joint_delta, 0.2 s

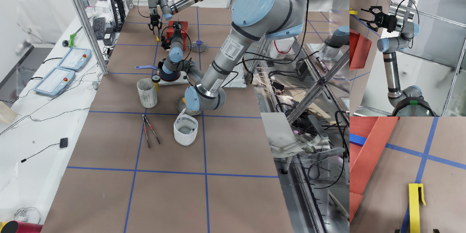R joints 66 -67 59 -51 147 -69, 617 -541 45, -9 29 -95, 95 30 0, 45. L joints -32 -134 -77 -200 -111 -129, 395 -76 362, -1 -100 1, 28 0 96, 56. Camera 369 1119 1017, 3 -57 -82, -100 -4 0

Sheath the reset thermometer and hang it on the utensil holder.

R479508479533491519501 L500500500500500500461
